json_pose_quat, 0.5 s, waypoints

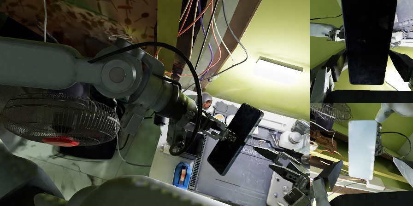R 255 -164 365, 6 97 22, -51 -16 85, 93. L 274 -91 376, -2 -87 -48, 44 43 -79, 74. Camera 99 31 968, 31 11 -94, 32 -95 0
{"right": {"position": [0.255, -0.164, 0.365], "rotation": [0.225, -0.141, 0.608, 0.749], "gripper": 0.093}, "left": {"position": [0.274, -0.091, 0.376], "rotation": [0.105, 0.198, 0.838, -0.497], "gripper": 0.074}}

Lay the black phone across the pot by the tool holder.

{"right": {"position": [0.262, -0.191, 0.348], "rotation": [0.213, -0.152, 0.633, 0.729], "gripper": 0.094}, "left": {"position": [0.282, -0.061, 0.292], "rotation": [0.065, 0.099, 0.950, -0.289], "gripper": 0.034}}
